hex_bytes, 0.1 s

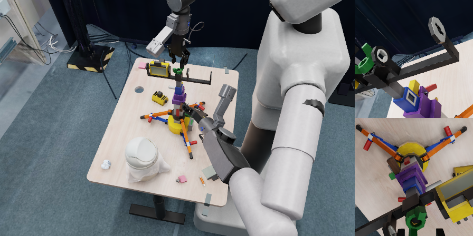R 4 715 791, -2 100 1, -73 -2 68, 32. L 52 823 663, -32 41 85, 83 56 4, 40. Camera 1121, 0 80 60, 100 0 0

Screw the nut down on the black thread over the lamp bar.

80880480680282A68C8708008008008008008006D3
